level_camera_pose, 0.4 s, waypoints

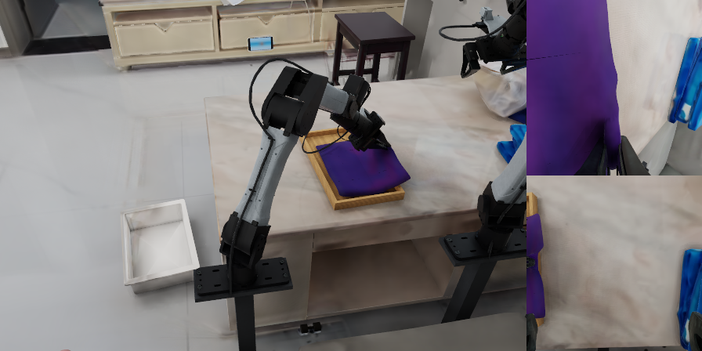R 522 490 993, -7 88 47, 99 0 14, 98. L 330 727 1026, 76 65 11, 63 -76 15, 9. Camera 789, -1 63 78, 100 1 0
R631622498493588547599500514098 L583682506576565511563424515009

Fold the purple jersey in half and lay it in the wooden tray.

L573673508589543518542410511000
